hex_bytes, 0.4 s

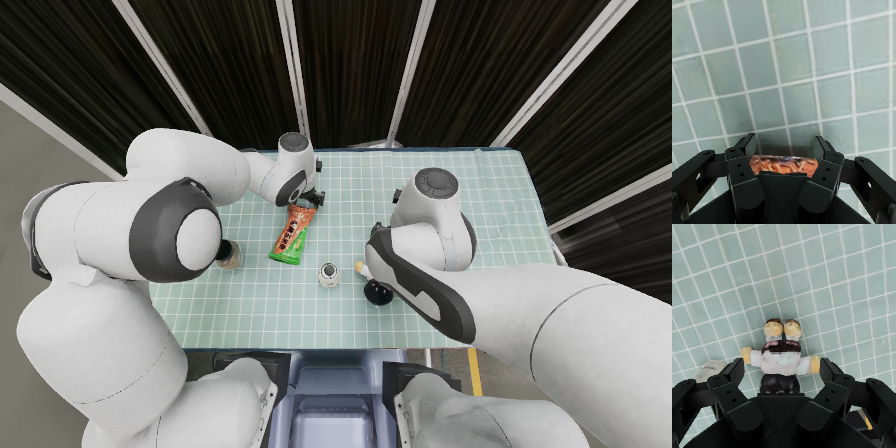R 163 713 229, 0 100 -1, 96 0 -26, 85. L -104 857 427, -2 100 0, 98 2 -21, 65. Camera 876, 0 93 38, 100 0 0

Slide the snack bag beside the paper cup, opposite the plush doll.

8157ED80080981080001760F7A38017F28097593B3
